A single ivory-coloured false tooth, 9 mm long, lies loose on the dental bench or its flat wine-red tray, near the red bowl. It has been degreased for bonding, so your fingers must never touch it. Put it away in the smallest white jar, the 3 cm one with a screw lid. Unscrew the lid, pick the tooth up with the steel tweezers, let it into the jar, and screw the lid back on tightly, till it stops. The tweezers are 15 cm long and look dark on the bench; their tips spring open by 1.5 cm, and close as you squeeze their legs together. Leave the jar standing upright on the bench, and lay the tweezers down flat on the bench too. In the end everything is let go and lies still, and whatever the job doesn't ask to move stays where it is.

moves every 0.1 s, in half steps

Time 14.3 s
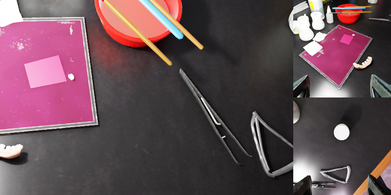C562 R602644336502600504560502420063 L467648310566538565570501428069

R527568510496536502500 L578518498505528486494
R525574508494536504500 L577518496505528488500
R518554501494528504500 L553516492501520492500
R514544503496524502495 L529508490498512494500
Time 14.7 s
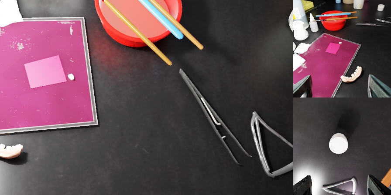C562 R605654337501600501549501413062 L477651311574533559562502421065

R512538505500520502495 L515498491498508496500
R512540505498520502500 L511496491498506496500
R510538501498518504500 L511496491500506496500
R508532505498516504500 L511496491498506496500
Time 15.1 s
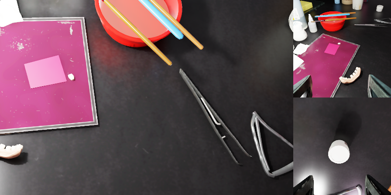C562 R606660338501600501542500409059 L477651310575532558561501421065

R508526503498514504500 L509498491498506496500
R506524502500514502500 L506498494
R506522502500514502500 L504498496
R506522502500512502500 L502498498
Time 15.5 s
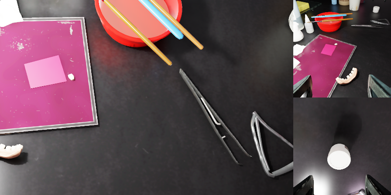C562 R606663339500600501538500408059 L478651310576532556559499420065

R506522502500512502500 L502498500
R506516500500510504500
R504510498500508502500
R506508500500506502500
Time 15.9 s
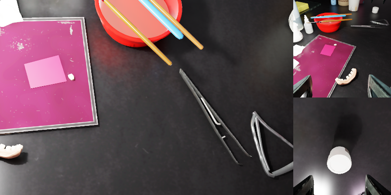C562 R607664339500600500536500407059 L478651309577532556559499419065

R504506500
R504506502
R504506500
R504504502
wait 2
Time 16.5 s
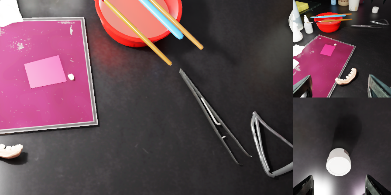C562 R607665339499600500534500406059 L478651309577532556559499419065

hold
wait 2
R498510502
R496520502
R494522498
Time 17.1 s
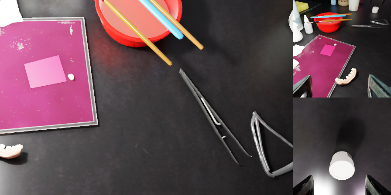C562 R607667340500600502534502406059 L478651309577532556559499419065

R492522493
R494520496
R494520496
R494520496
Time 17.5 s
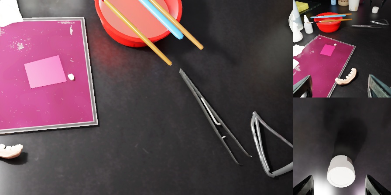C562 R607670340499600501533501406059 L478651309577532556559499419065

R494516496
R494516496
R494516496
R494514496
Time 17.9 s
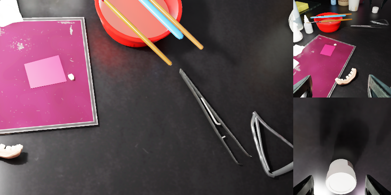C562 R607672340499600501533501406059 L478651309577532556559499419065

R494508496
R494504496
R494504496
R494504498
R494502498
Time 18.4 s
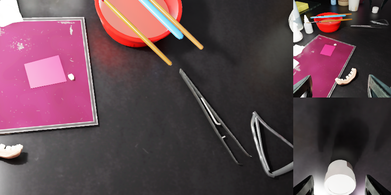C562 R607673339499600501533501406059 L478651309577532556559499419065

R494502498
R496502498
hold
hold
hold
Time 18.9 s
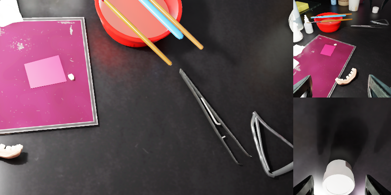C562 R607673339499600500533501406059 L478651309577532556559499419065

R500498500500500500463
R500498500500500500463
R500498500500500500483
R500500500500500500490
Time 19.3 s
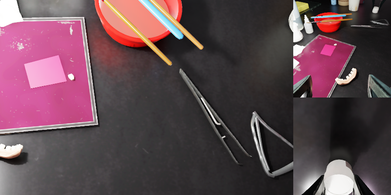C562 R607673339499600500533501406032 L478651309577532556559499419065

R500500500500500500490
R500498500500500500490
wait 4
R496470496 L530496498504506496500
R493440491 L558494498505512492500
R492420497 L570498497503514490500
R481410511514498497490 L574492501503512488500
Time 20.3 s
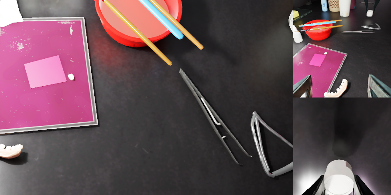C562 R605668334497600494533495406032 L488650308582526551552501415065

R465414510516496501490 L580490504503512488500
R456428503512496505490 L574492503501510488500
R444440500512498507490 L572492507501510488500
R432448497511498509490 L572494507501510488500
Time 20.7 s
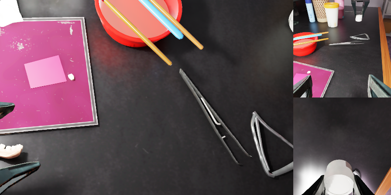C562 R597660332494600495535497406032 L501649308588518544545501410065

R424454491509496511490 L574494507501512488500
R419462480505498514490 L576498507501512488500
R418470472503498516490 L578500510501510488500
R418472472501498516490 L576502507501510490500
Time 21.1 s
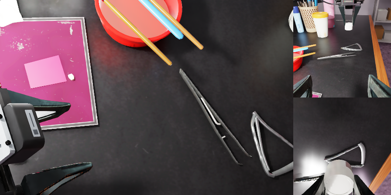C562 R585655329488599495538500408032 L515649309592511537537501407065

R418470472503498516490 L575504511499508490500
R416470472503500516490 L577502514501508490500
R418470470501500516490 L575504515499508490500
R416470468501500518490 L575506515501508490500
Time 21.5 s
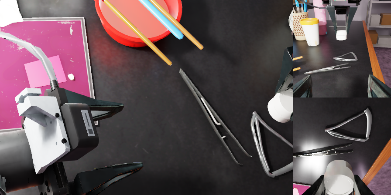C562 R572651324481598494541502409032 L528649310595506532532501405065

R416472468499500518490 L575508515501508490500
R420474468499500518490 L569508513499508492500
R443478478501502514490 L547506509498506494500
R453480479501502512490 L524502508
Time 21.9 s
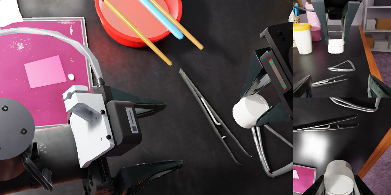C562 R561648321474596492542504409032 L538650312596501528528501404065

R457482479499502510490 L508502505
R457482479499500510490 L504502502
R463484481499500508490 L504502502
R471486484501500508490 L504502502
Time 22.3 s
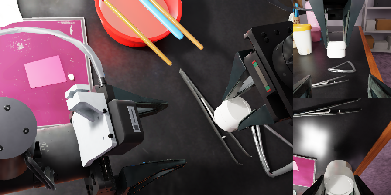C562 R555647319470595491542505409032 L539650312596501528528501404065

R475486484502500506490 L504502502
R477486486502500506490
R477488486
R479488486
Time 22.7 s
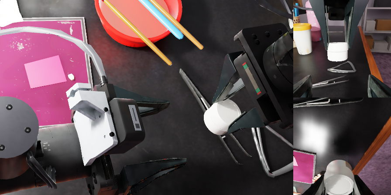C562 R552646317469595491542505409032 L539651313596501528528500404065

R481488489502500506490
R487488491
R490490493
R492492493
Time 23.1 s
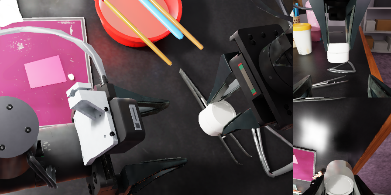C562 R551646317468594490541505409033 L539651313596501528528500404065

R494492494
R494492494
R496492496
R496496498
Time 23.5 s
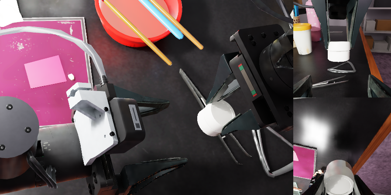C562 R550645316466594492542507409033 L539651313596501528528500404065

hold
hold
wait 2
L518500507
L531498512
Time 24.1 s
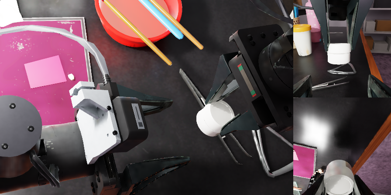C562 R550645316466594491542507409033 L541650313596500527527500404065

L537500515
L527502512
L521504512
L519506511
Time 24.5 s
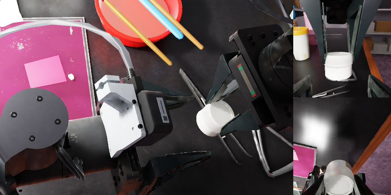C562 R550645316466594491542507409033 L546649315596500526526500404065

L517506509
L516506507
L516506507
L516506507
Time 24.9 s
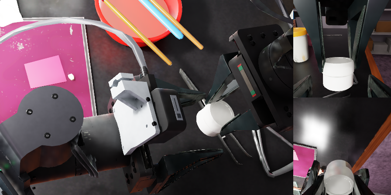C562 R550645316466594491542507409033 L549649316596500526526500404065

L514508507
L508508507
L504506506
L500506504
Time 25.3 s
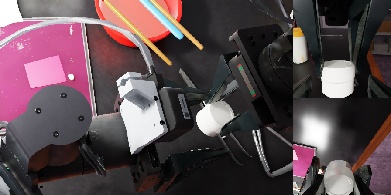C562 R550645316466594491542507409033 L551649316596500526526500404065

L500506504
L500508504
L500508504
L500506502
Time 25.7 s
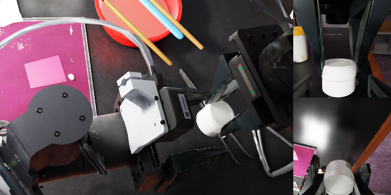C562 R550645316466594491542507409033 L551650316596500527527500404065

L498502502
hold
hold
L500500500500500500460
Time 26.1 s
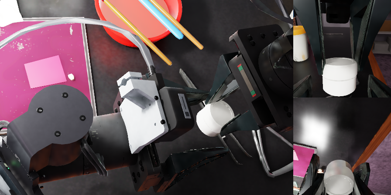C562 R550645316466594491542507409033 L551650316596501527527500404054

L500500500500500500460
L500500500500500500476
L500500500500500500488
L500500500500500500489
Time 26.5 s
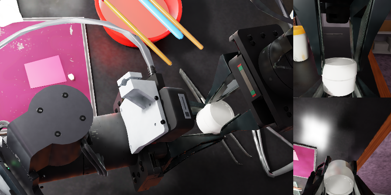C562 R550645316466594491542507409033 L551650316596501527527500404031

L500500500500500500489
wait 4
R502500500514462503490
R502500498526426506490
R500500500537394509490
R500500500543376509490
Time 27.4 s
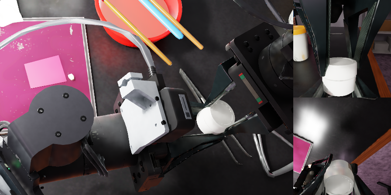C562 R550645316467594491566517427033 L551650316596501527527500404031

R500500500547368511490
R500500500547364511490
R500500500549364512490
R500500500549364512490
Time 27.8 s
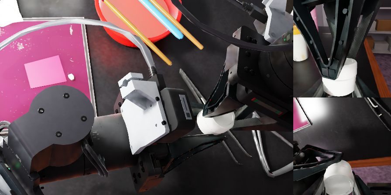C562 R550645316467594491594531485033 L551651316596501527527500404031

R500500500535400509490
R500500500522438506490
R508478501512468503490
R516458503506482502490
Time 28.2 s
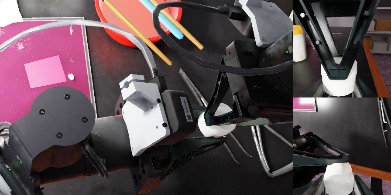C562 R551644315468594489593533517033 L552650315597501525525500403031

R511458509508488503490 L498500504
R503470518510492505490 L493500512
R499484518510494505490 L493500510
R499484518508498505490 L496500506
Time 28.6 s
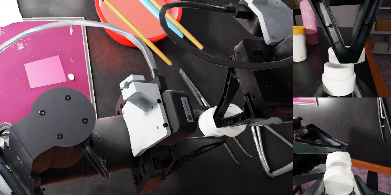C562 R552642314469594488592533520033 L551650316596501527527500404031

R499484518508498505490
R499484518508498505490
R499488516506498504490
R499494510
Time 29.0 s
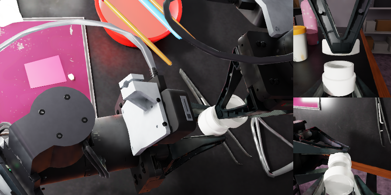C562 R552640316468594491592533522033 L551650316596501527527500404031

R500498504
R500502502
hold
hold
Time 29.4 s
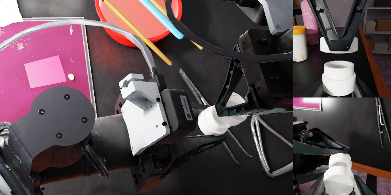C562 R551639316467594491591534523033 L551650316596501527527500404031

hold
hold
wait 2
R515512517505494492490 L470500502498496504490
R530522532507488486490 L440502504498490506490
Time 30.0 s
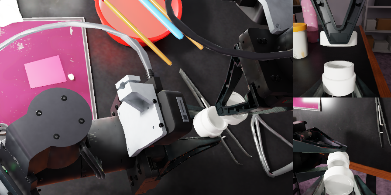C562 R552640317468594490591534523033 L548654316596504528528498404031

R539530539507482482490 L423492506500488506490
R547532546512478477490 L421464510504488502490
R551532548514476475490 L421454508506490500490
R551530548514476475490 L423460506508490501490
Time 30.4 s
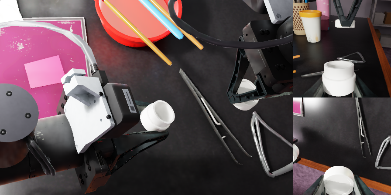C562 R558645324476597492591525533033 L534655318593510535536496407031

R553532548512474473490 L423474510508490503490
R555534548512474473490 L423482512508490505490
R553532546512476475490 L431482513508492505490
R553534542512476473490 L435486517508492503490
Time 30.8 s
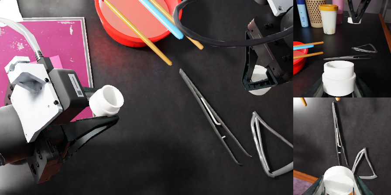C562 R564651332487599495589514544033 L521656322589514543544496410031

R549536542512474473490 L434492521508492501490
R545536537510476473490 L438496522508492501490
R544550529504482478490 L440502528508492501490
R542562525501488484490 L442508530508492501490
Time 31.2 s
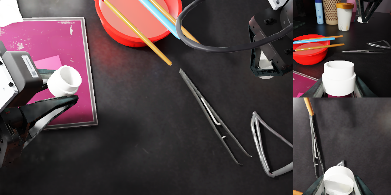C562 R569656340495600502585503553033 L509657328585513550551497414031

R539570519497492488490 L444516530506492502490
R530576504493496489490 L448532526502492506490
R522572498491496491490 L459538519500494506490
R519562491490498493490 L465532515500496506490
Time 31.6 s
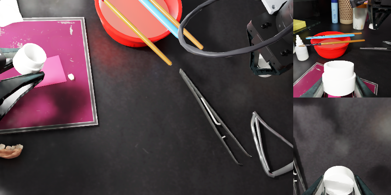C562 R573665345497600503584501555033 L500659334581513557558498418031

R517554489492498493490 L473528510
R515546489494498494490 L477522506502500504490
R513542487492498493490 L484520503
R511536485492500493490 L490518499502502504490
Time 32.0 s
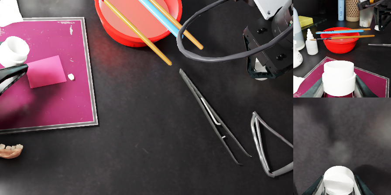C562 R574670347497600503583501556033 L495662337580514559560498420031

R511534483492500493490 L496514496
R509534481494500494490 L502510494
R509536481494500494490 L503510492
R510536479492500493490 L503510492
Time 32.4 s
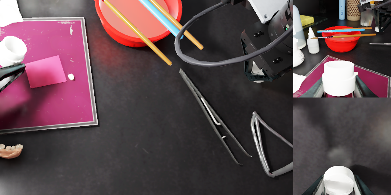C562 R574673347497600503583501556033 L495662337579514559560498420031

R510534479492500493490 L503510492
R510528479492500493490 L503510492
R510522479492500493490 L502508494
R510520479494500494490 L502504496
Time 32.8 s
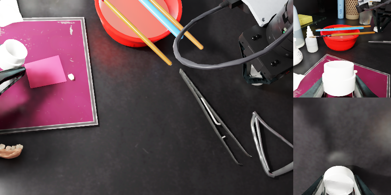C562 R574674347497600502583501556033 L495663336580514558559499419031

R509518481494500494490 L500502496
R509518481494500494490
R509516481494500494490
R507514484494500496490
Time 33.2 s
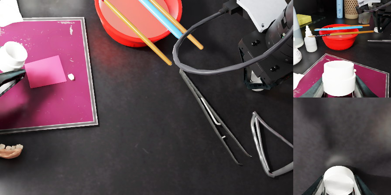C562 R574676345499600501583501556033 L495663336580515558559500419031

R505508490
R502504496
hold
hold
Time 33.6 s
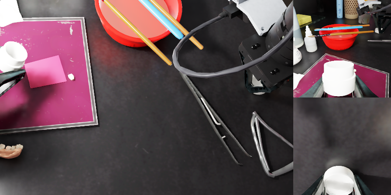C562 R575676344500600500583500556033 L495663336580515558558500419031

hold
hold
R500500498500500500517
R500500498500500500517
R500500500500500500511
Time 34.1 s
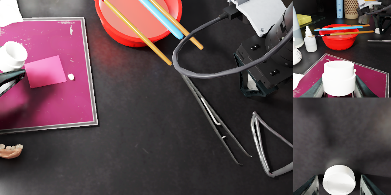C562 R575677344500600499583500556048 L495663336580515558558500419031

hold
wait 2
R500474500
R500452500
R480440495516500507500
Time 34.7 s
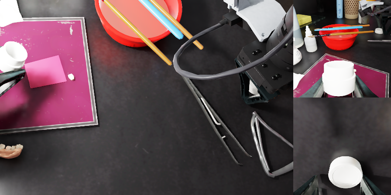C562 R575676341500600495583503556048 L495663336580515558558500419031

R460430501537500517500
R441436480541502521493
R432454465530502522493
R436472469519502519500
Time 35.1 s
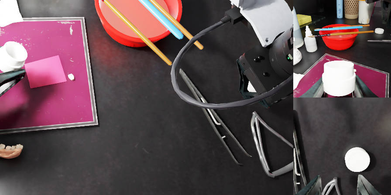C562 R570668338494599513583497556042 L495663336580515558558500419031

R444484474511502515495
R449488478507504511495
R453488479505504508500
R461486485505504508500
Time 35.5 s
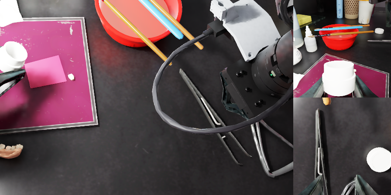C562 R564668334492599515583499556037 L495663336580515558558500419031

R467486490506504506500
R469488490506504506500
R471488490506502506500
R473486492506502506500
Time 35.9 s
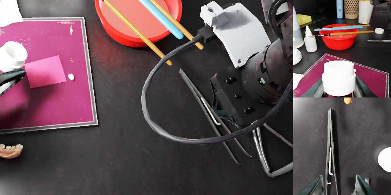C562 R561669332491599514583499556037 L495663336580515558558500419031

R473486492506502504500
R476486494506502504500
R482486497506504504500
R488486501506504504500
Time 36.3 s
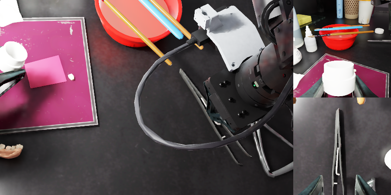C562 R559669331490599514583500556037 L495663336580515558558500419031

R488486501506502504500
R488486501506502504500
R488486503506502504500
R490488501506502504500
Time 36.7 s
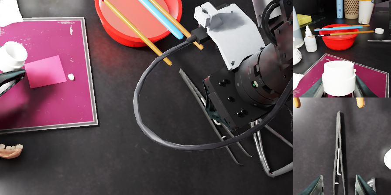C562 R558667331490598516583500555037 L495663336580515558558500419031

R492494501
R494498500
hold
hold
